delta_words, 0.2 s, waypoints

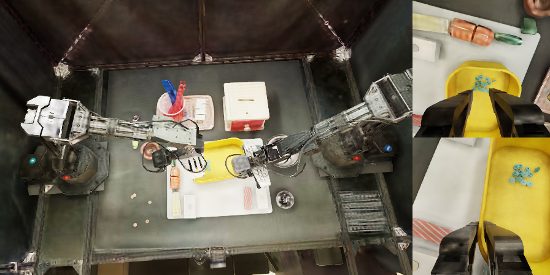R 105 925 220, -53 83 -16, -32 -2 95, 5. L -44 870 251, -3 100 1, -28 -1 96, 21. Camera 976, -1 93 36, 100 1 0

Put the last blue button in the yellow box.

R right 0 tipaway 0 close 5 L left 33 up 18 away 5 tipaway 0 open 1
